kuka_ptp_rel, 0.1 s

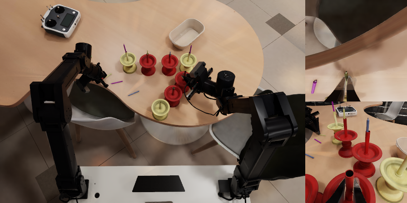R joints 10 109 45 45 -39 -12, 436 -122 94, 61 74 -28, 77 -64 -4, 10. L joints -3 125 94 -39 14 -130, 488 245 14, 26 -25 -93, 79 61 6, 3. Camera -43 12 902, 41 1 -91, -1 -100 -1

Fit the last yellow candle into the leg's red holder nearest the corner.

R: GRIP(0.0)
L: PTP_REL {A1 -1.43, A2 -2.07, A3 -2.29, A4 1.56, A5 0.01, A6 2.26}
L: GRIP(0.0)
